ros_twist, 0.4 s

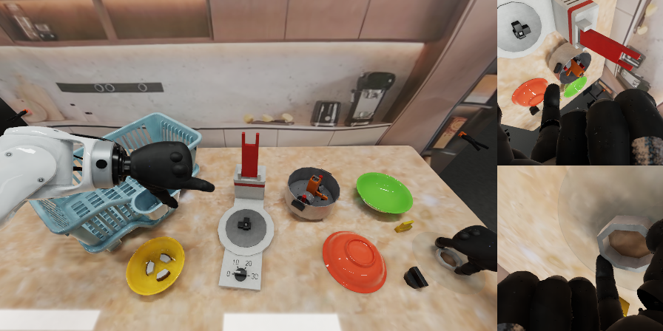R 400 -579 16, 0 0 -100, -100 -7 0, 52, tips -17 -121 191, -14 -178 190, -10 -141 106, 3 -138 95, 18 -131 88. L 451 127 257, 7 -16 -98, 42 -89 18, 63, tips -25 117 187, -19 194 186, -14 141 92, 4 140 85, 17 139 82. Camera 170 -9 615, 70 1 -71, 1 -100 0

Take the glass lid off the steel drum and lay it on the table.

right_twist: {linear: {x: 0.002, y: -0.001, z: 0.000}, angular: {x: 0.02, y: -0.01, z: 0.00}}
right_gripper: {position: 0.072}
right_thumb: {thumb_x: -0.029, thumb_y: 0.022, thumb_z: 0.003}
right_index: {index_x: -0.019, index_y: -0.025, index_z: 0.005}
right_middle: {middle_x: 0.000, middle_y: 0.000, middle_z: 0.000}
right_ring: {ring_x: 0.000, ring_y: 0.000, ring_z: 0.000}
right_little: {little_x: 0.000, little_y: 0.000, little_z: 0.000}
left_twist: {linear: {x: 0.000, y: 0.000, z: 0.000}, angular: {x: 0.00, y: 0.00, z: 0.00}}
left_gripper: {position: 0.066}
left_thumb: {thumb_x: 0.000, thumb_y: 0.000, thumb_z: 0.000}
left_index: {index_x: 0.000, index_y: 0.000, index_z: 0.000}
left_middle: {middle_x: 0.000, middle_y: 0.000, middle_z: 0.000}
left_ring: {ring_x: 0.000, ring_y: 0.000, ring_z: 0.000}
left_little: {little_x: 0.000, little_y: 0.000, little_z: 0.000}
